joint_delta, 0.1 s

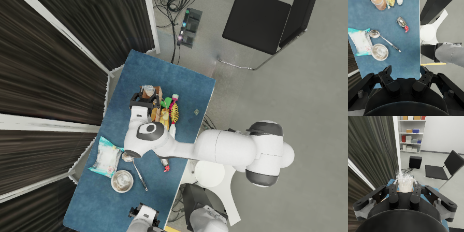R joints -13 -4 28 -122 -61 106 69, 555 -295 389, 24 -82 -52, -96 -28 1, 45. L joints 0 -40 -1 -153 0 113 46, 332 245 309, -1 1 -100, -100 3 1, 85. Camera 362 -160 1422, 3 -7 -100, -91 -40 0

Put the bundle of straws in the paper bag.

R501554502462454534587460
